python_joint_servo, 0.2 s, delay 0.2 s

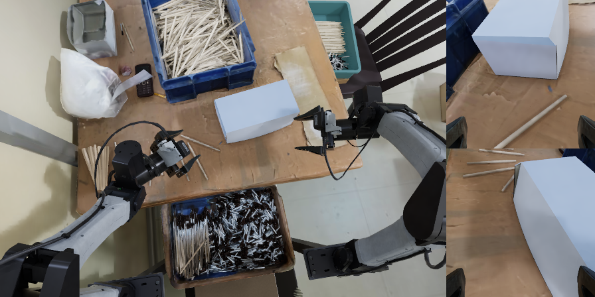R joints -13 108 70 -51 -64 -99, 360 -238 111, 20 87 -44, 98 -15 16, 83. L joints -18 100 41 31 35 33, 378 85 95, 51 -77 -38, -86 -44 -25, 84. Camera 150 12 760, 29 -4 -96, -15 -99 0
right.servo_j([-0.226, 1.893, 1.224, -0.893, -1.115, -1.736])
right.gripper.move(0.083)
left.servo_j([-0.317, 1.746, 0.712, 0.542, 0.612, 0.572])
left.gripper.move(0.084)

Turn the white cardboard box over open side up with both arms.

right.servo_j([-0.287, 2.157, 1.591, -1.138, -1.203, -2.019])
right.gripper.move(0.084)
left.servo_j([-0.385, 1.894, 0.785, 0.656, 0.593, 0.561])
